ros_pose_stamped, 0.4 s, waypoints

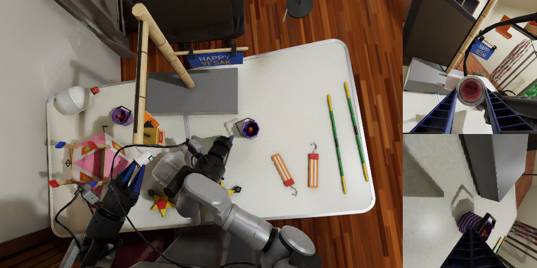R 369 -147 74, 62 -25 -74, 69 -28 67, 0. L 276 109 250, 90 -44 0, -36 -73 58, 46. Camera 284 -201 903, 11 19 -98, 0 -98 -19
right_pose: {position: {x: 0.3693, y: -0.1472, z: 0.0742}, orientation: {x: 0.774, y: 0.522, z: 0.202, w: 0.296}}
right_gripper: {position: 0.0000}
left_pose: {position: {x: 0.2761, y: 0.1086, z: 0.2501}, orientation: {x: 0.705, y: 0.056, z: 0.606, w: 0.363}}
left_gripper: {position: 0.0456}

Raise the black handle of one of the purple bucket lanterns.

right_pose: {position: {x: 0.3896, y: -0.1566, z: 0.0511}, orientation: {x: 0.775, y: 0.521, z: 0.201, w: 0.297}}
left_pose: {position: {x: 0.2759, y: 0.1085, z: 0.2501}, orientation: {x: 0.705, y: 0.055, z: 0.606, w: 0.363}}
left_gripper: {position: 0.0011}
